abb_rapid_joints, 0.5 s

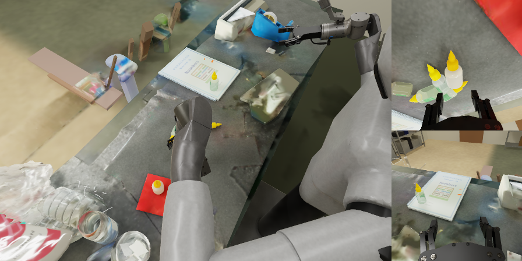R joints -18 22 58 -114 13 36 72, 370 -424 188, 88 39 -28, 41 -91 -1, 72. L joints -88 48 93 -103 42 -53 -54, 461 136 78, 29 -15 -95, 44 90 0, 49. Camera 201 427 761, 30 -44 -84, -83 -56 0
T_ROB_R: MoveAbsJ [-18.0,22.2,57.6,-113.6,12.9,36.1,72.4], vmax, fine, tool0;
T_ROB_R: g_MoveTo 72.4;
T_ROB_L: MoveAbsJ [-88.3,47.9,93.1,-103.4,42.2,-53.0,-54.2], vmax, fine, tool0;
T_ROB_L: g_MoveTo 49.5;

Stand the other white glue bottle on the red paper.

T_ROB_L: MoveAbsJ [-86.2,47.1,93.6,-102.4,44.8,-51.9,-53.1], vmax, fine, tool0;
T_ROB_L: g_MoveTo 49.8;
